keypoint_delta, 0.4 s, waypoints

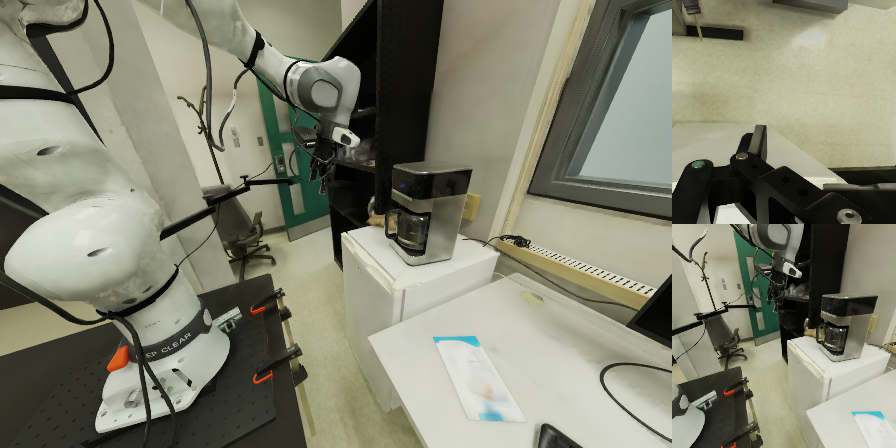R -78 156 640, -35 93 14, -40 -29 87, 88. Camera 642, -3 42 91, 100 7 0

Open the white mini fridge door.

R507532517493498513536508510
